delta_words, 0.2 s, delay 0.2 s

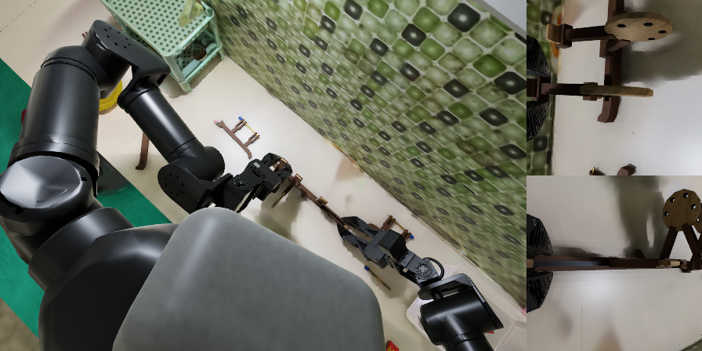R 235 838 -13, -53 71 47, 67 1 74, 16. L 53 744 151, 45 78 44, -75 5 66, 23. Camera 851, 0 99 15, 100 0 0

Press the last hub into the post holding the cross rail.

R right 0 tipaway 0 close 16 L left 2 down 3 near 1 tipaway 0 close 23
